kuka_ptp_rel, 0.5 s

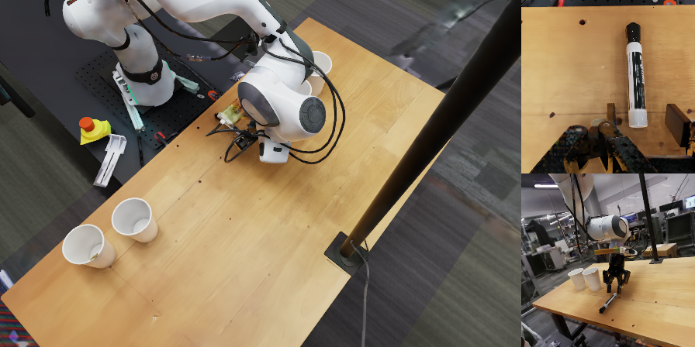R joints -12 18 20 -121 -4 101 7, 394 60 29, -60 -5 -80, -8 100 0, 47. Camera 837 -277 893, -33 29 -90, 69 73 -2

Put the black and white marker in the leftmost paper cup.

PTP_REL {A1 0.02, A2 0.27, A3 -0.12, A4 -0.18, A5 0.08, A6 0.36, A7 0.35}
GRIP(7.4)
